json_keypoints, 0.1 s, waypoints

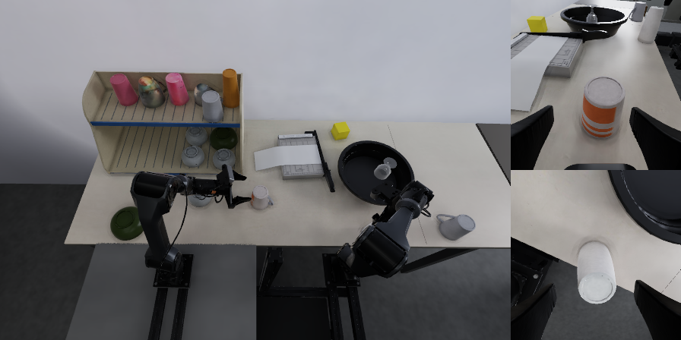R 139 -444 160, 3 -1 -100, 48 -88 2, 88. L 283 50 108, 18 -88 -44, -98 -19 -2, 86. Camera -181 33 1017, 52 -2 -86, -1 -100 2
{"right": {"points": [135.5, -442.5, 279.6, 112.7, -396.5, 158.4, 164.5, -491.5, 160.9]}, "left": {"points": [262.1, 156.2, 161.0, 231.4, 40.6, 107.1, 335.5, 60.4, 109.7]}}

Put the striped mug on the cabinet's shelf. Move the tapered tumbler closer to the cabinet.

{"right": {"points": [129.3, -450.8, 275.6, 103.1, -403.7, 155.3, 156.6, -498.9, 155.8]}, "left": {"points": [261.9, 147.4, 153.1, 222.1, 34.4, 99.7, 327.2, 46.5, 100.6]}}
